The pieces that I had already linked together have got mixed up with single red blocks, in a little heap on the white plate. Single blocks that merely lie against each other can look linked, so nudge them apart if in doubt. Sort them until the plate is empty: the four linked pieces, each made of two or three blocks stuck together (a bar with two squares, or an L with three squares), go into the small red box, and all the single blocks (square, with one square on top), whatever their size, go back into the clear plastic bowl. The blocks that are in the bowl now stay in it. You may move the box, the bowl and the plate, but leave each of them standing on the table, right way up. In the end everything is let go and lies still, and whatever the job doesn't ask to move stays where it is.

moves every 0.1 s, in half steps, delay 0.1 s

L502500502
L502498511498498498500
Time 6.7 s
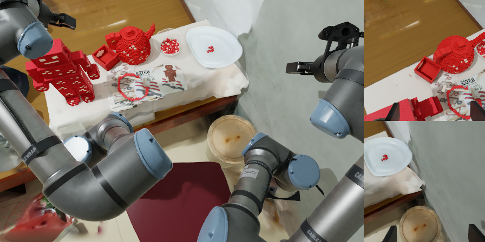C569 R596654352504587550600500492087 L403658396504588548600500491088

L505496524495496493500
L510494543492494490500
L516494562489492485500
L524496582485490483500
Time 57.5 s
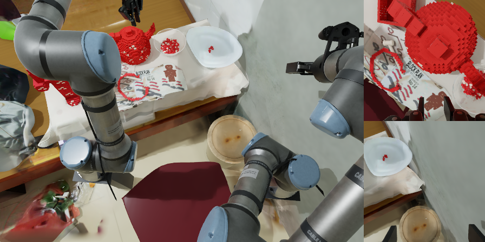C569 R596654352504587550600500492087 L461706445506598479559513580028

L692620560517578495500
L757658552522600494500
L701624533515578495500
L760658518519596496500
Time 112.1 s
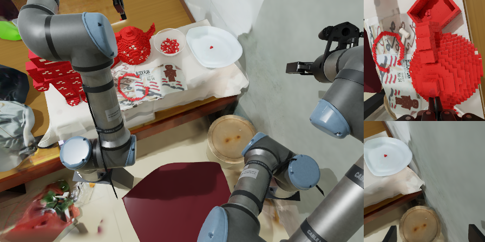C569 R596654352504587550600500492087 L433707451521591465484538591005

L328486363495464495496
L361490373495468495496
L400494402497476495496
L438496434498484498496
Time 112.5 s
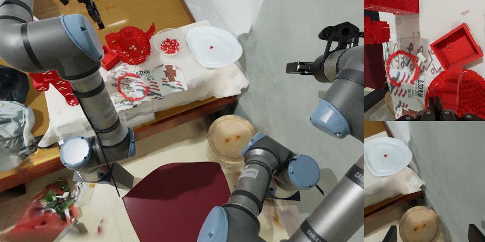C569 R596654352504587550600500492087 L414706436528590466472541587005

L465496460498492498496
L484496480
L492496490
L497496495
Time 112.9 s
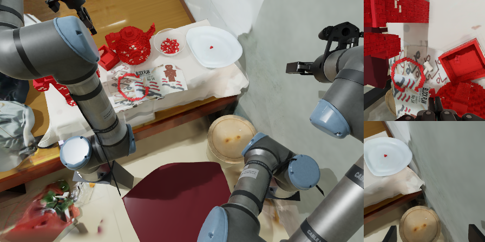C569 R596654352504587550600500492087 L409706431530590467469542585005

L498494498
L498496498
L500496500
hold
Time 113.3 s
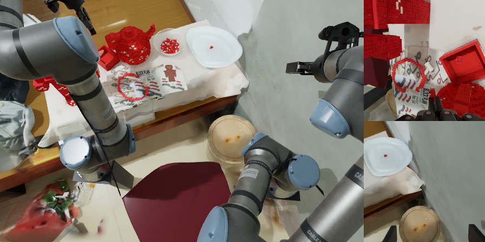C569 R596654352504587550600500492087 L409706431530589467469542585005

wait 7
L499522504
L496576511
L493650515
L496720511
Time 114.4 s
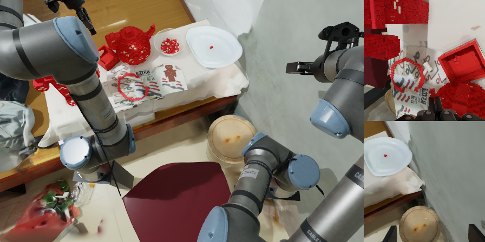C569 R596654352504587550600500492087 L409710432530590467469541586005

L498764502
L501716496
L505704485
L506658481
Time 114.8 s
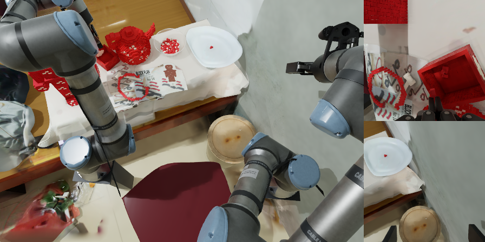C569 R596654352504587550600500492087 L409737433530590467469541586005

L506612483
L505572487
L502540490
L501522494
